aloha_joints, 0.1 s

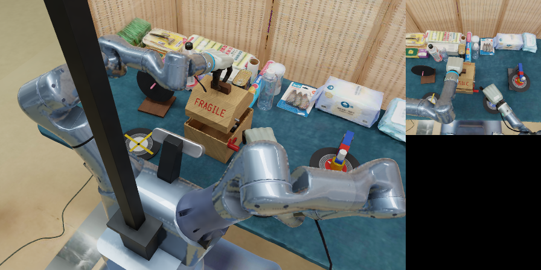R joints 35 -87 4 -110 -72 64 -49, 330 -91 123, 0 50 -87, 76 56 32, 60, tips -22 87 128, -36 134 142, -40 79 98, -55 78 85, -68 79 71. L joints -72 -98 -64 -110 -15 100 103, 443 59 244, 0 -16 -99, 100 -7 1, 20, tips -7 98 114, 12 114 145, 17 79 86, 33 80 75, 51 81 70. Camera -310 -278 963, 58 31 -76, 47 -88 0
[-1.251, -1.711, -1.119, -1.917, -0.270, 1.746, 1.801, 0.19, -0.007, 0.098, 0.114, 0.012, 0.114, 0.145, 0.017, 0.079, 0.086, 0.033, 0.080, 0.075, 0.051, 0.081, 0.070, 0.602, -1.517, 0.071, -1.913, -1.261, 1.110, -0.857, 0.57, -0.022, 0.087, 0.128, -0.036, 0.134, 0.142, -0.040, 0.079, 0.098, -0.055, 0.078, 0.085, -0.068, 0.079, 0.071]

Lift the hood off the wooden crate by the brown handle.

[-1.317, -1.622, -1.224, -1.891, -0.435, 1.833, 1.897, 0.00, -0.007, 0.098, 0.114, 0.012, 0.114, 0.145, 0.017, 0.079, 0.086, 0.033, 0.080, 0.075, 0.051, 0.081, 0.070, 0.602, -1.517, 0.071, -1.913, -1.261, 1.110, -0.857, 0.55, -0.022, 0.087, 0.128, -0.036, 0.135, 0.142, -0.040, 0.079, 0.098, -0.055, 0.078, 0.085, -0.068, 0.079, 0.071]
